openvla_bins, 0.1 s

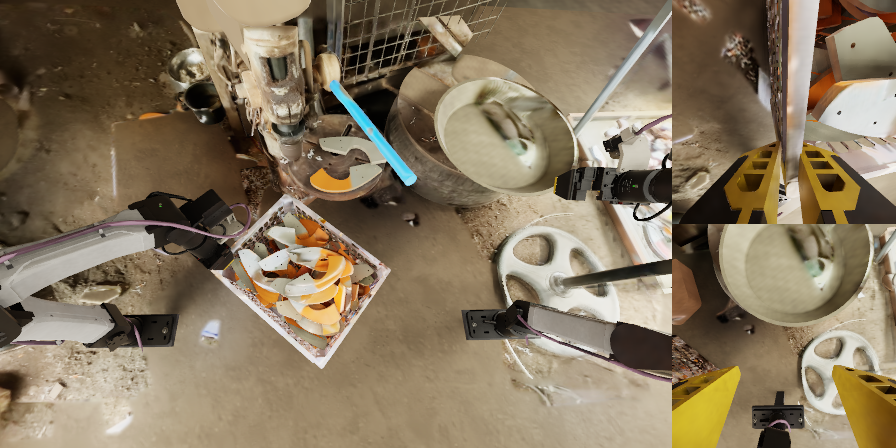R 527 -80 572, -5 -13 99, 100 3 6, 94. L -295 93 700, 11 46 88, 78 51 -36, 13. Camera 927, 6 -35 -93

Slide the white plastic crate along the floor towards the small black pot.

128 128 128 128 128 128 255 128 128 131 128 129 132 0
